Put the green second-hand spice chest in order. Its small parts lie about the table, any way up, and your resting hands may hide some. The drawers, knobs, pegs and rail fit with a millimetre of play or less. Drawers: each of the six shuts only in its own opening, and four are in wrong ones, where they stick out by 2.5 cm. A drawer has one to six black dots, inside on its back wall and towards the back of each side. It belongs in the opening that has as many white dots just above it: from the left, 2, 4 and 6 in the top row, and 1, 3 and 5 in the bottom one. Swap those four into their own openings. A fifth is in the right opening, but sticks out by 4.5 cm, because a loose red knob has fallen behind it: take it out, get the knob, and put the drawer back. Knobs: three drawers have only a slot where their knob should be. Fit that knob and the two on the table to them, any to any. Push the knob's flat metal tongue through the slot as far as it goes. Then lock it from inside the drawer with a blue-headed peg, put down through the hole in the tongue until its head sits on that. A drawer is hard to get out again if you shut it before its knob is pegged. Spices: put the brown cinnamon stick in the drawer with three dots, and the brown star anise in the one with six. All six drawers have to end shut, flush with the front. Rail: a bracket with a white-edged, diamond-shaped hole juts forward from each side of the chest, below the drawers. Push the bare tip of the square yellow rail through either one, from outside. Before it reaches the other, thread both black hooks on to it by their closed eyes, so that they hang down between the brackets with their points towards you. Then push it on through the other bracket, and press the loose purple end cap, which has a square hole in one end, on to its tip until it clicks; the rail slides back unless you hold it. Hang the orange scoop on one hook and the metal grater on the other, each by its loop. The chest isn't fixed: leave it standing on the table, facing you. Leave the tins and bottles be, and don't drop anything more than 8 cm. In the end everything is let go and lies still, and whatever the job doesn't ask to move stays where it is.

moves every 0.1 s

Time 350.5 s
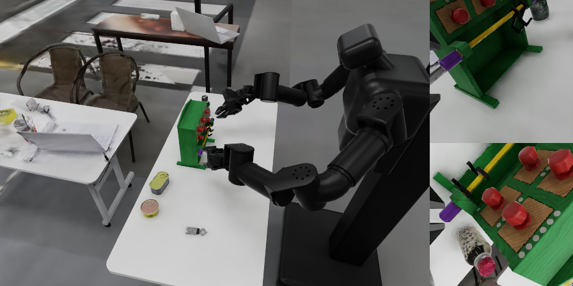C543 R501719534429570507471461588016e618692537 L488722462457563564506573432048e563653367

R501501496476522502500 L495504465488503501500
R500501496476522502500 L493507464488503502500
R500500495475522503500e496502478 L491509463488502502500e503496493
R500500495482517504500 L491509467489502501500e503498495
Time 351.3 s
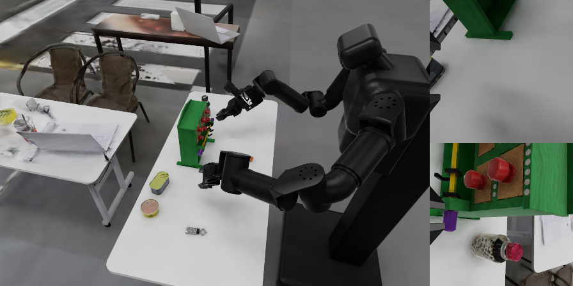C543 R502719530425565508514504599016e620696524 L484730437459579546498549413048e564649363

R503506488501503508500 L490511465488502501500
R505510483503501508500e525508503 L489511464488502502500
R503512481502501507500e522506507 L490511466488502501500
R502514485503502507500 L490512466488502501500
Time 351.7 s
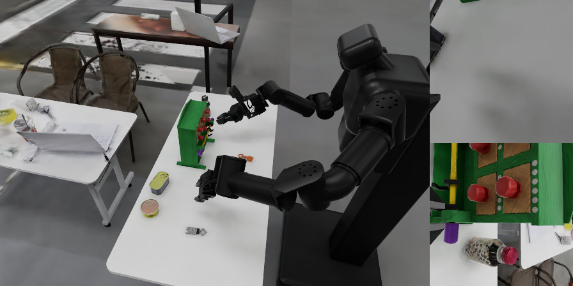C543 R502722525418555513518503598016e629699524 L481735423460585533495534406048e563647364

R501515483503501507500 L489511466488502502500
R501516482502501507500e514503505 L491512466488503501500
R500515483502501508500e511501509 L491512466489503501500
R500515486503501507500 L490510469490502501500
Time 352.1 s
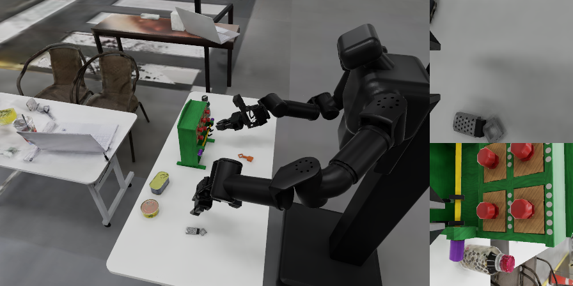C543 R501726519412544517520502598016e634700525 L477740409459589520491517402048e561647366

R501512489502501504500 L494507479493501501500
R500509490501501503500e499499508 L495505485494501501500
R498506492501501504500e497498513 L495505485494501501500
R498506494502500503500 L494505485495501501500
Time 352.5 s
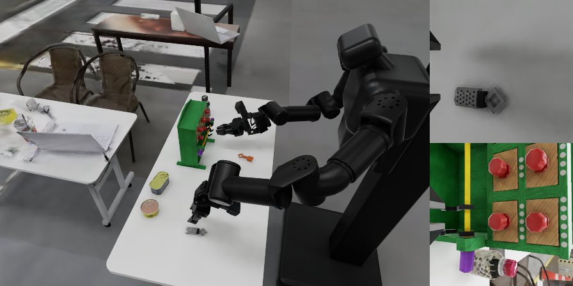C543 R501730516410539519521501598016e634700527 L476743402459590512489508401048e560647367

R498504494502500503500 L495504487496501501500
R499503494e496497510 L496503489496501500500
R499503494500500502500e494496513 L497502492497501500500
R498501498 L497502494498501501500e500504501
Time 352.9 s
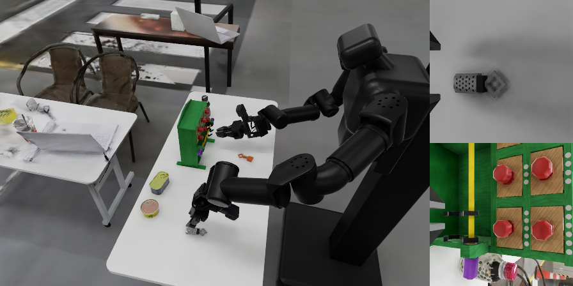C543 R501731514409536520521501598016e633699530 L475745398459591508488503401048e560647369

R498501497501500502500 L497502493498501501500
R499502496 L498503493498500500500
R499502496501501502500e494497509 L497502493
R499500497e494496510 L498501497
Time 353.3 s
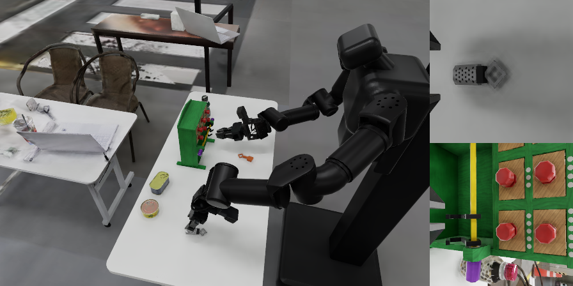C543 R501732513408534521522501597016e632699531 L474746396458591506487501401048e560648369

R498499499 L499500498
R498498500
hold
hold
R489503503
